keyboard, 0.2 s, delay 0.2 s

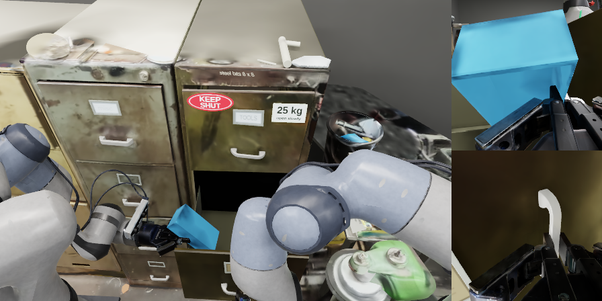R 44 957 380, -2 43 90, -17 89 -42, 13. L -128 875 526, 96 -18 -23, -23 0 -97, 4. Camera 1828, 0 67 74, 100 0 0

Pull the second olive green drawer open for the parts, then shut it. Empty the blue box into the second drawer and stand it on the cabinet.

R> x13 L> d2 r3 w1 i1 e1 j2 x4
